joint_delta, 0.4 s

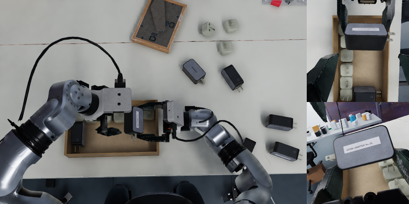R joints -40 -34 43 13 43 -13 51, 268 43 113, 1 100 -2, 100 -1 -1, 66. L joints -118 74 -96 -9 -59 35 -63, 266 88 179, 0 -47 -88, -100 0 0, 73. Camera 54 11 917, 31 -1 -95, -2 -100 0

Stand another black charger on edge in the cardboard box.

R496502500496503496501489 L502500503502499497499499
